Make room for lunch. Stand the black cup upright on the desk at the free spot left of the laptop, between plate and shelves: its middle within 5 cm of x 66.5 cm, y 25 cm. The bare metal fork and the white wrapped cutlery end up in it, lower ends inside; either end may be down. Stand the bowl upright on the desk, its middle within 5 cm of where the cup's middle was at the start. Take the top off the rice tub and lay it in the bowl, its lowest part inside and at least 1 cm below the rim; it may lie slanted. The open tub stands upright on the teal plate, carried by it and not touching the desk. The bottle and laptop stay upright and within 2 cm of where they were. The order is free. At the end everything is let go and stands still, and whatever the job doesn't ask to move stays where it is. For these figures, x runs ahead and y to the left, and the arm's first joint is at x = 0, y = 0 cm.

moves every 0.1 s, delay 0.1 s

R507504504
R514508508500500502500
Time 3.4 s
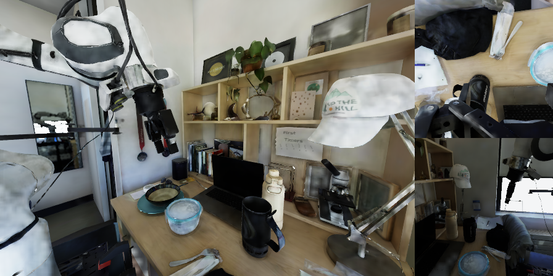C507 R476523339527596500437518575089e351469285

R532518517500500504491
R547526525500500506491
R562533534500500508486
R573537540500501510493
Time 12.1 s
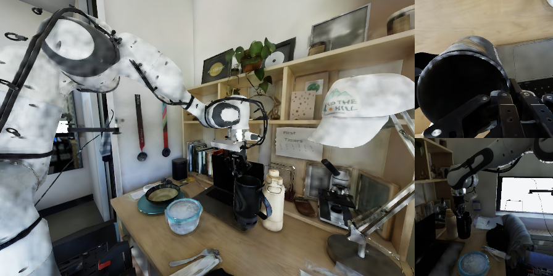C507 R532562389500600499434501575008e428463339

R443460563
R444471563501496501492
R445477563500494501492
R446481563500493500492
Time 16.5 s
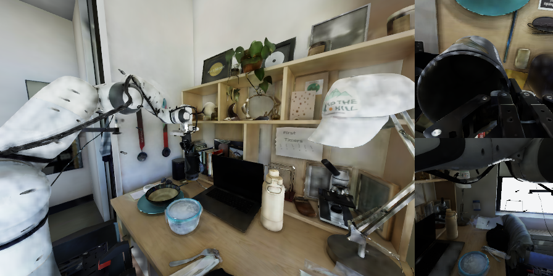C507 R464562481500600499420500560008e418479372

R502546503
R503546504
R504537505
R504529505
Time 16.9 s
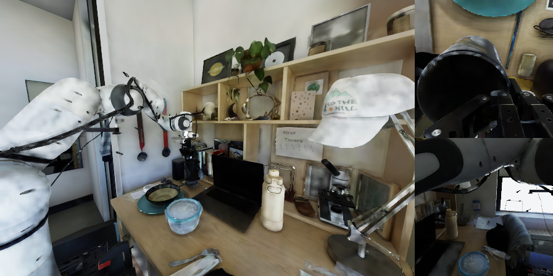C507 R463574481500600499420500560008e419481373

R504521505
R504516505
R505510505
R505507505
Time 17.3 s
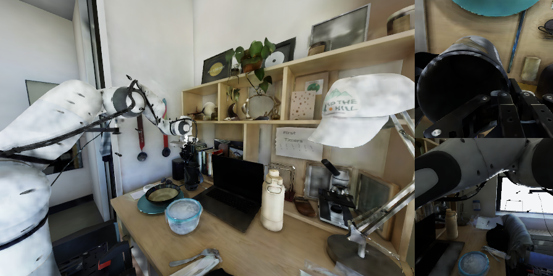C507 R463580481500600499420500560008e419482374

R505505505
R505505505
R505505505
R504505505
R504504504
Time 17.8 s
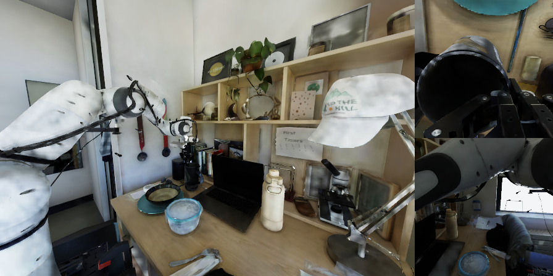C507 R463580481500600500420500560008e419482374

R503504504
R503504504
R502503503
R502503502
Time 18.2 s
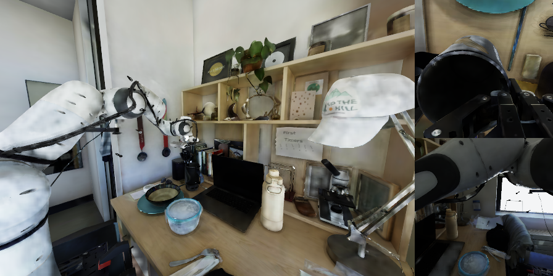C507 R464581482500600500420500560008e420483374

R501503501
R500503500
R500503499
R499503498
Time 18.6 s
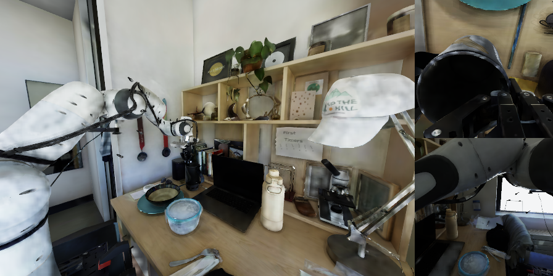C507 R465581483500600501420500560008e420483375

R499503498
R499503498
R499503498
R499503498
R499503498
R499503498499500500534
R499503498499500500534
R499502498499500500533
R500497500500500500522
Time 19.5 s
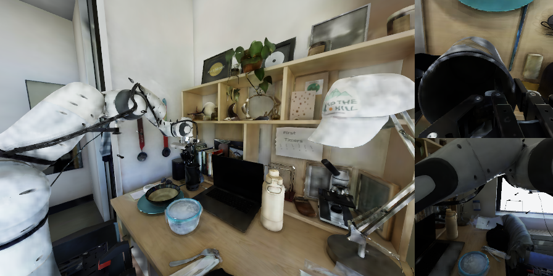C507 R464583482500600499420500560024e420484375

R500491502501500500513
R499489502
R498491500
R497494498
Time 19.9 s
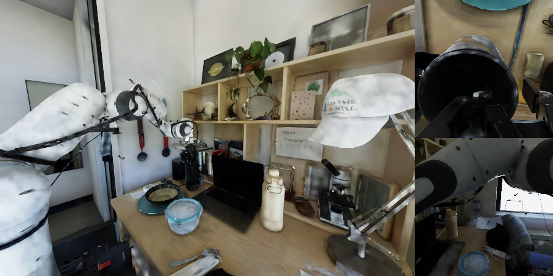C507 R465583483500600500420500560042e420485375

R497496497
R497497496
R496499496
R496500496
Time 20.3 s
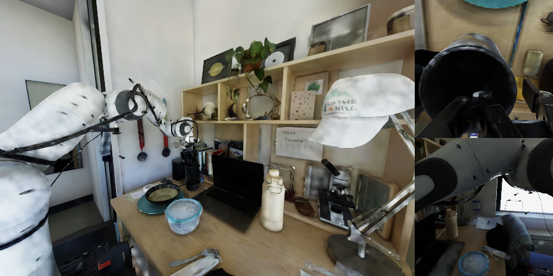C507 R465581483500600501420500560042e420484375

R496501496
R497501496
R498500497
R499500498
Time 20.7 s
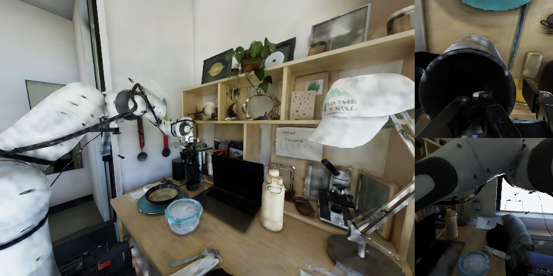C507 R465582483500600500420500560042e420484375

hold
hold
hold
R500491500
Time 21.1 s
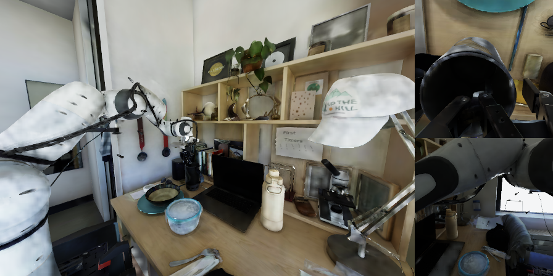C507 R464581482500600500420500560042e420483374

R500481501
R499464500
R498450500
R485452495
R472460490
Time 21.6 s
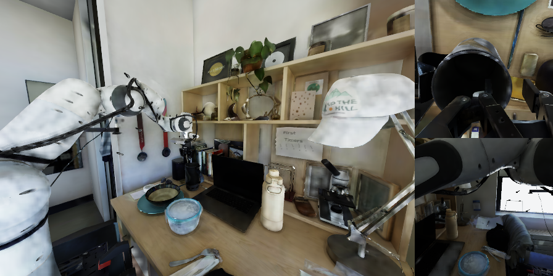C507 R464572481500600499420500560042e418480372

R451480479499500499500
R435497468498501497500
R428518461493502491500
R429533459490502484500
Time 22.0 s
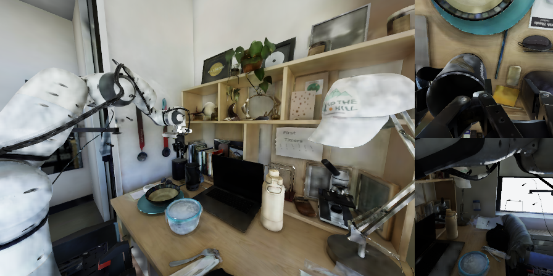C507 R450565475500600497420502560042e412472366

R435545460487502478500
R440552464486503476500
R449551471486503476500
R456548475487503477500
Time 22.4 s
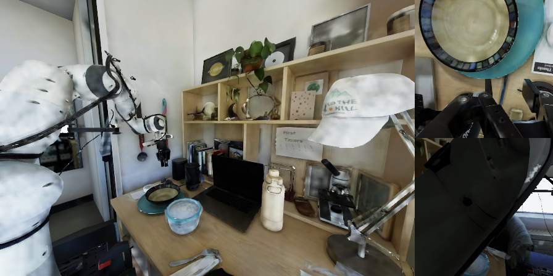C507 R427577462519596480424527559042e402468364

R468540483488502480500
R476534489490502483500
R486525497493502487500
R493518502495501490500
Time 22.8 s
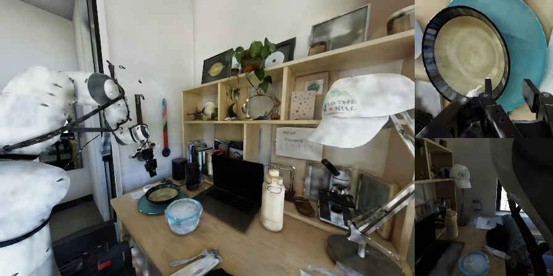C507 R413589452535588467432548556042e395471369

R500509509498501493500
R504504513500500495500
R506502515501500497500
R506501514
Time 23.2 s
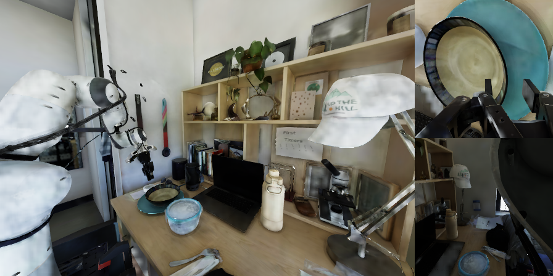C507 R411592450539585464435553555042e393473371

R505502514
R504502513
R502503512
R501503509
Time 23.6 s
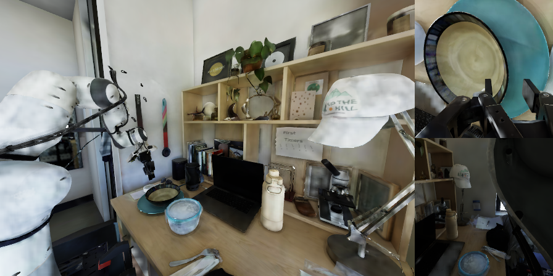C507 R412592452539585465436553555042e393474372

R500502505
R500501502
hold
hold
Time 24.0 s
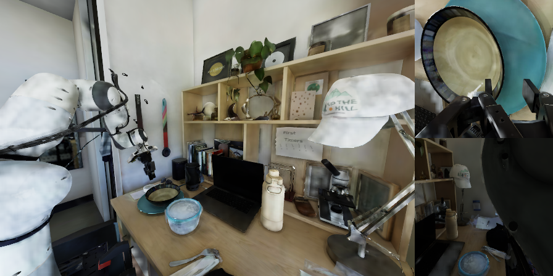C507 R412593454541584465436554555042e392475374

R500498499
R500499499
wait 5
R502506497
R504513496
R508524493
R512535491
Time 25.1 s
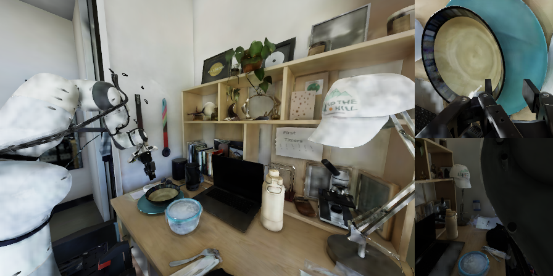C507 R413593453541584464437554555042e392476374

R514540491
R515542490
R512534492
R509527494
